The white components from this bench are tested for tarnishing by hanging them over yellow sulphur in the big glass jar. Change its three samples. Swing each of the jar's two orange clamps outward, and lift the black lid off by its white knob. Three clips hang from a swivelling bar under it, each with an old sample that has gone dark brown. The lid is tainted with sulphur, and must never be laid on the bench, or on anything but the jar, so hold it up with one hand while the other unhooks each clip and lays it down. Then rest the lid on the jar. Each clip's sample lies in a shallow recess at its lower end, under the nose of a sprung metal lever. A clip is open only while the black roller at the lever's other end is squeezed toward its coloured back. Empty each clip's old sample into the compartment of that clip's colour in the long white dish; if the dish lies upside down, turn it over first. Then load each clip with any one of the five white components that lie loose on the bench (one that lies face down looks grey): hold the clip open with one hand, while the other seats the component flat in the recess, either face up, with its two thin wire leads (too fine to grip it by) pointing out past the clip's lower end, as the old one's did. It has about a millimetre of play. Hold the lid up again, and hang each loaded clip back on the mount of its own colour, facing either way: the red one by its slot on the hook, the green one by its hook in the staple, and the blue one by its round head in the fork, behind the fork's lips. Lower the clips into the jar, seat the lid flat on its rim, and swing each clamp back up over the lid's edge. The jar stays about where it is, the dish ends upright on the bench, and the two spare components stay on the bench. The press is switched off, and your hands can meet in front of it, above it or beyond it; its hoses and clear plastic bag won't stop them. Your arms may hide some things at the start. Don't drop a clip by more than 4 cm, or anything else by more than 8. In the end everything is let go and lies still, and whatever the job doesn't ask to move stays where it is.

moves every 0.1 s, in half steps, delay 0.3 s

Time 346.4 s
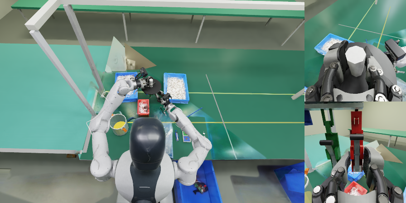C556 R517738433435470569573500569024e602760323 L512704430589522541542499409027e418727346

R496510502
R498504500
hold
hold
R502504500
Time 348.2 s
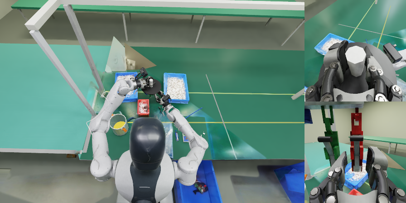C556 R516740434437461567573500569037e598763324 L512704430589522541542499409027e418727346

hold
hold
hold
hold
hold
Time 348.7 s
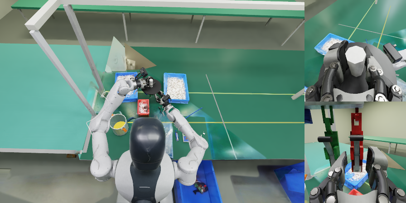C556 R516740434437461567573500569037e598763324 L512704430589522541542499409027e418727346

hold
hold
hold
hold
hold
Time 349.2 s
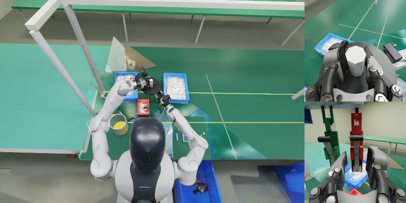C556 R516740434437461567573500569037e598763324 L512704430589522541542499409027e418727346

hold
hold
hold
hold
hold
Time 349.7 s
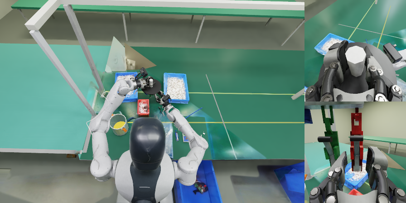C556 R516740434437461567573500569037e598763324 L512704430589522541542499409027e418727346

hold
R520502478
R540504456
R558508447
R539506466
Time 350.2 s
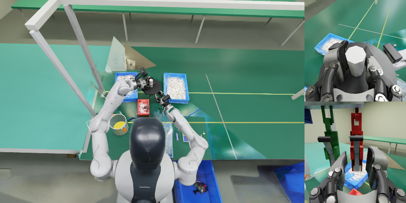C556 R516740433437461567572500569037e599763323 L512704430589522541542499409027e418727346

R534522471492504497500
R537534465483506493500
R535536465483506493500
R533542469481508492500e534492453
R531554469477508488500
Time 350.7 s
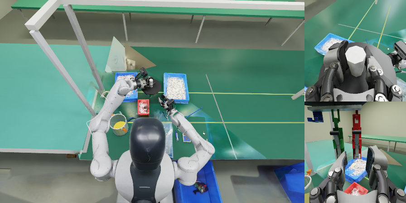C556 R525743423437464569573502568037e609762314 L512704430589522541542499409027e418727346

R528548473479508490500
R528548471479508490500
R529554467475508490500
R528548471479508490500
R528548471479508490500
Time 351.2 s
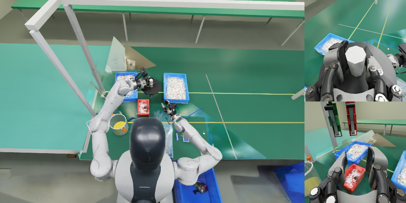C556 R532754416440482578578507562037e618758303 L512704430589522541542499409027e418727346

R529556469475508488500
R526550474479508490500
R528548471479508490500
R529558467475508490500
R526550472479508490500e512486475
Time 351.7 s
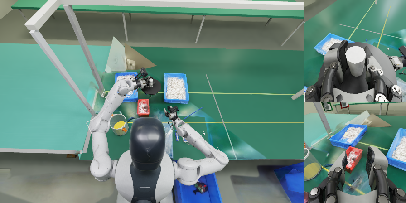C556 R539767410446503584584512554037e624753296 L512704430589522541542499409027e418727346

R526550472479508490500
R529554467475508490500
R528548471477508490500
R528546471479508490500
R529554467475508490500
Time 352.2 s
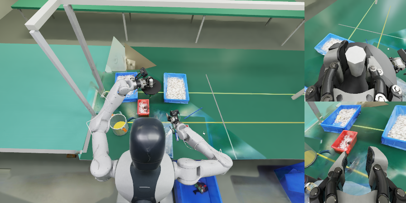C556 R546779403453524585588514545037e627748291 L512704430589522541542499409027e418727346

R526550472479508490500
R526548472479508490500
R527556465475508490500
R526548472479508492500
R526548472479508490500
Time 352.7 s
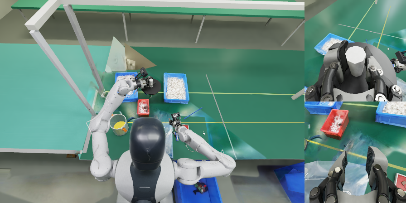C556 R553792397462544581593514535037e628744288 L512704430589522541542499409027e418727346

R529556467475508488500
R524546472479506492500
R526544474479508492500
R531554469475510488500
R526546474479508490500
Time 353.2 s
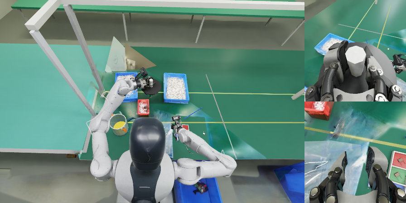C556 R559805389473563573596512526037e629743287 L512704430589522541542499409027e418727346

R522544476479508492500
R528550471477510490500
R522544476481508492500
R522544476479506492500
R524548474477508490500
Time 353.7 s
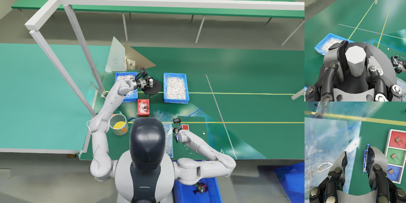C556 R567818382484578560598507516037e628744288 L512704430589522541542499409027e418727346

R522544476479508492500e490526505
R511538485488504495500e490526501
R505536492494504499500
R501534492
R503528494496502498500
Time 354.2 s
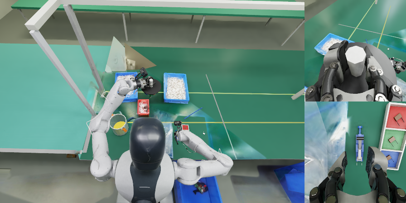C556 R573829376495589546600501509037e627748290 L512704430589522541542499409027e418727346

R501522494
R500516496
R502514496498500500500
R502516496
R500516496496500500500
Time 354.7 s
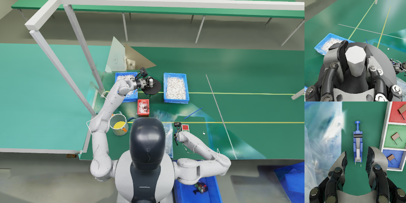C556 R574836374497590543600500507037e625752290 L512704430589522541542499409027e418727346

R500514496
R500508498
hold
hold
hold
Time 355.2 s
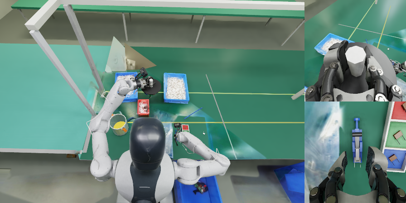C556 R575839373497591541600500507037e625753291 L512704430589522541542499409027e418727346

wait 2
R498516502
R498530502
R500534500
R500528500
R500520500
R500518498
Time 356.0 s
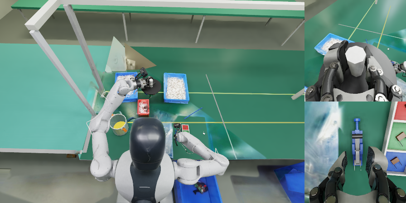C556 R575843374496591542600501508037e624755291 L512704430589522541542499409027e418727346

R500516498
R500516498
R500514500
R500514500
R500510500
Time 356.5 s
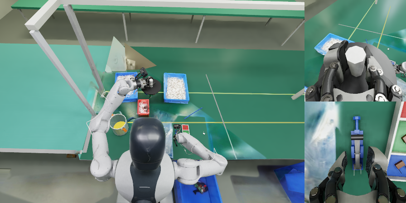C556 R575847374496591541600501507037e623757291 L512704430589522541542499409027e418727346

R500504498
hold
hold
R500500500500500500463
R500500500500500500463
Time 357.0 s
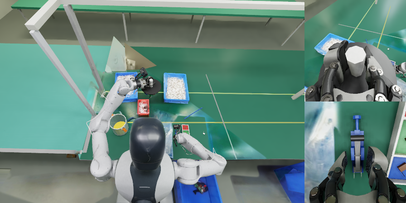C556 R575850374496591541600501507037e622758292 L512704430589522541542499409027e418727346

R500500500500500500476
R500500500500500500477
R500500500500500500477
R500500500500500500477
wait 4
R498456500
R494410503504498502490
R478392522519494506490
R466402529529492510490
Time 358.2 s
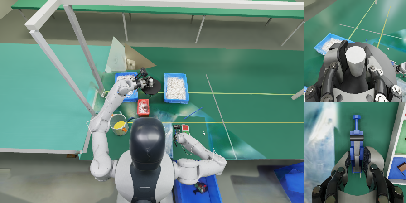C556 R574849373496591541600501508024e622757291 L512704430589522541542499409027e418727346

R454414524531490513490
R452420520531488513490
R450422522533488513490
R450422522533488515490
R450422522531488515490
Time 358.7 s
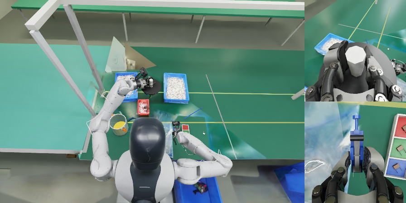C556 R566826379486581557599507515024e627750288 L512704430589522541542499409027e418727346

R450422522531488513490
R448420523533488513490e499508490
R448420523533488513490e495516492
R446422523531488515490
R446420523531488515490
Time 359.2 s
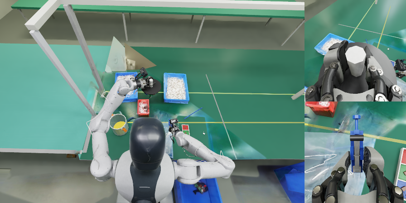C556 R552805385469557576595513529024e628747286 L512704430589522541542499409027e418727346

R446418525533488515490
R446418525533488515490
R446416527533490515490
R446416529534490517490
R446414527534488517490
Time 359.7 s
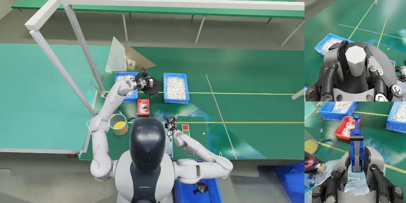C556 R538785390454529584589514543024e626752286 L512704430589522541542499409027e418727346

R446418527533488515490
R446416527535488515490e458556528
R446416527534488517490e453556532
R448414529534490517490
R448414529534490517490
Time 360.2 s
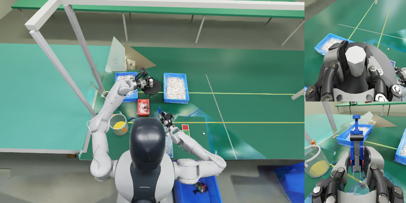C556 R525764396444497582582510556024e620762291 L512704430589522541542499409027e418727346

R444418531531490515490
R443424537529490513490
R451448536517494509490
R465472533506498503490
R474486526
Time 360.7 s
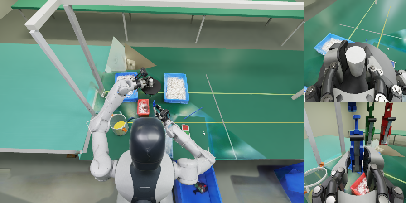C556 R512745402438466571575503566024e608772301 L512704430589522541542499409027e418727346

R480490522e472510519
R483490516e475510514
R487490513
R489494513
R491492511
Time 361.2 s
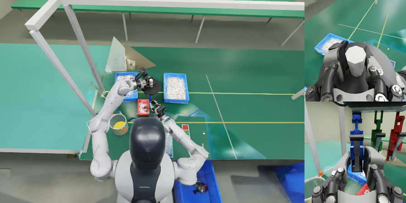C556 R504740409438461568574501568024e599775310 L512704430589522541542499409027e418727346

R489492511
R489492511
R493494507
R496496502
hold
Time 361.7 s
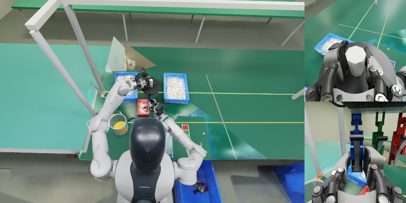C556 R502738412438461568574501568024e596776312 L512704430589522541542499409027e418727346

hold
hold
hold
hold
R496500504
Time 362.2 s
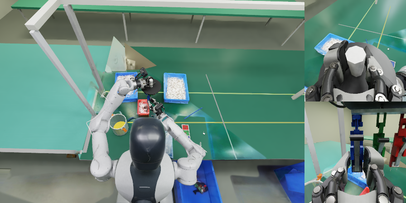C556 R501738412438461568574501568024e595776313 L512704430589522541542499409027e418727346

R495498507
R493498507
R493498507
R493500507
R493500507
R493500507
R493498507
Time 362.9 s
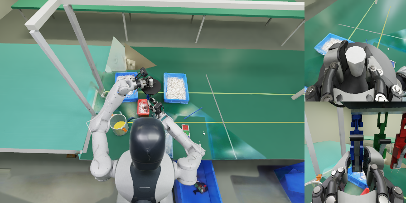C556 R500738414438461568574501568024e593776314 L512704430589522541542499409027e418727346

R493498507
R493500509
R496500504
hold
hold
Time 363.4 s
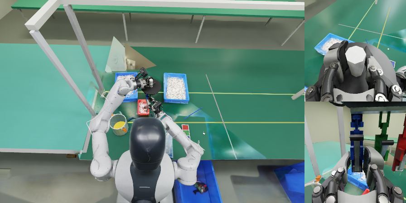C556 R498738416438461568574501568024e592776316 L512704430589522541542499409027e418727346

hold
R496498502
R493498507
R491500509
R493500509
R495500507
hold
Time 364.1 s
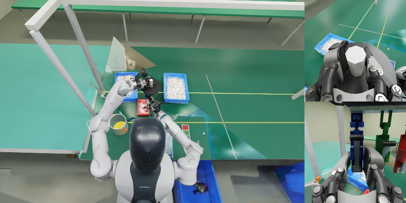C556 R497738417438461568574501568024e590776317 L512704430589522541542499409027e418727346

hold
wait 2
R500506500502502500490
R502510500
R500514500
R500516500
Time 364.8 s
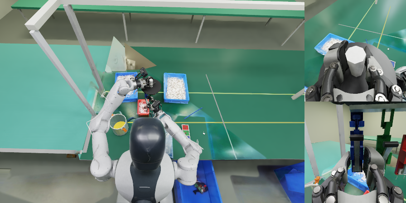C556 R496738418438461568574501567024e589776318 L512704430589522541542499409027e418727346

R500510498
R500506498
hold
hold
hold
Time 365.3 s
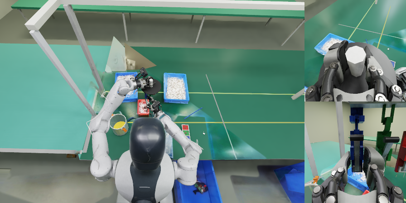C556 R496739418438460568574500567024e589776318 L512704430589522541542499409027e418727346

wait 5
R502502500
R504502498498500500490
hold
hold
hold
hold
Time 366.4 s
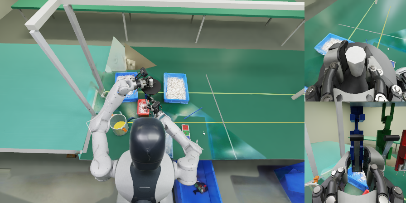C556 R496740418439461568574501567024e589776317 L512704430589522541542499409027e418727346

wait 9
R500500500500500500514
R500500500500500500514
R500500500500500500513
hold
hold
hold
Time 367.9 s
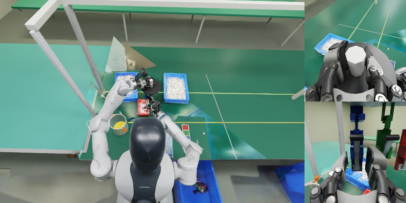C556 R496740417439461569574501567036e590776317 L512704430589522541542499409027e418727346

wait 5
R520502480
R541504458
R548506456
R553500459
R561494461
R555494467
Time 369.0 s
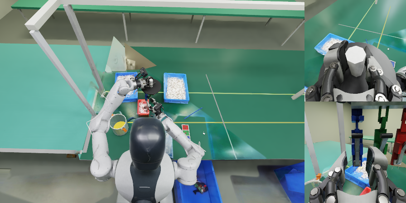C556 R501740412438461568574501567037e594776313 L512704430589522541542499409027e418727346

R556490475500502498510e541488458
R558484479500500500510e539486460
R559482481500502500507
R537490489
R527492490500500498508
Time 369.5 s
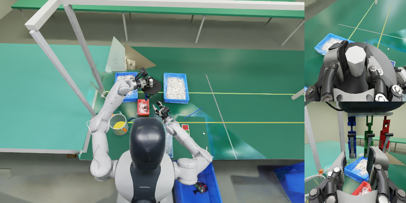C556 R514738404438461568574501567043e606774303 L512704430589522541542499409027e418727346

R529490489500500500507
R529490491502500500505
R523492492
R520494494
R516494495
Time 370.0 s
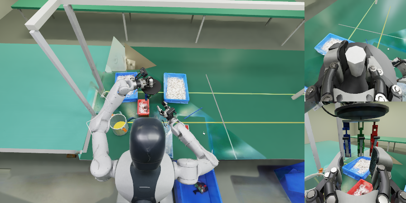C556 R523736401439461569574501567053e612769297 L512704430589522541542499409027e418727346

R514496495
R514494495
R514494495
R512494497
R506498497
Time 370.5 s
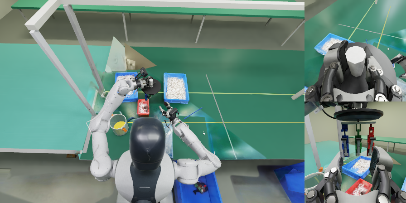C556 R528734400438461569574501567054e616767295 L512704430589522541542499409027e418727346

R502498500
hold
hold
L496502498
L494504497
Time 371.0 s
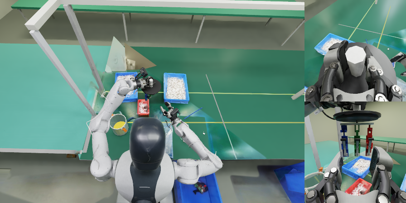C556 R529734399438461569574501567054e617765293 L512704430589522541542499409027e417728346

L488506495500496500490
L486506495
L479510492500494500490
L475512492500492500490
L473514490502492500490
L475512490502494500490
L475514490500494500490
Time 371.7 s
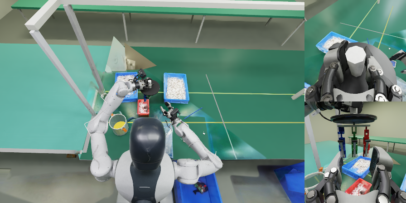C556 R529734399438461569574501567054e617765293 L509706429587522544546498411027e413730344

L473512490500492500490
L473512490500492500490
L481510492
L481510492500496500490
L477510492500494500490
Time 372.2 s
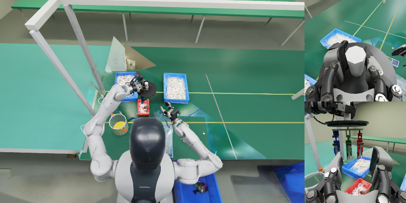C556 R529734399438461569574501567054e617765293 L502709427584522550551499414027e407734340

L473512490500492500490
L473512490502492500490
L473514490502492500490
L473514490500492500490
L473514490500492500490
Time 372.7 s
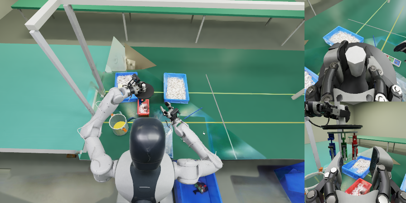C556 R529734399438461569574501567054e617765293 L497712424581522554556499417027e401736337

L481508492
L481510492500496500490
L477510492500494500490
L473512490500492500490
L473512490500492500490
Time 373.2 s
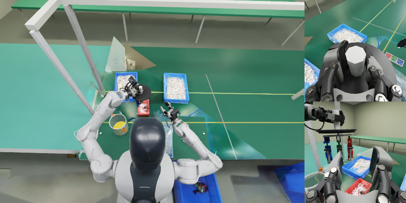C556 R529734399438461569574501567054e617765293 L491715422578522559561499421027e396739332

L473514490500492500490
L473514490500492500490
L475514490502494500490
L481508492502496500490
L479510494500494500490
